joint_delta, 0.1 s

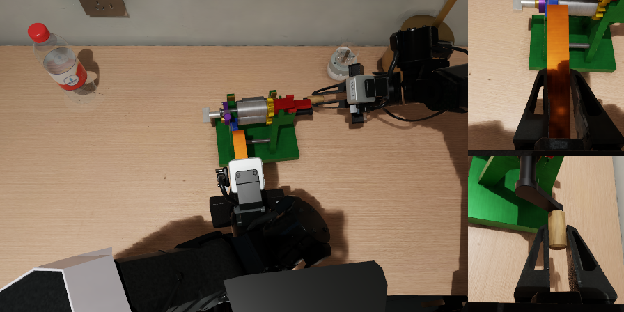R joints 7 119 -77 8 56 -80, 429 -146 95, 23 86 -46, 90 -2 43, 15. L joints -69 108 -65 2 61 -44, 276 20 148, 86 -2 -50, 0 -100 4, 20. Camera 100 56 683, 37 -4 -93, -12 -99 0

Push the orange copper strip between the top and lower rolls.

R500500500500500500496 L498542462512499502499
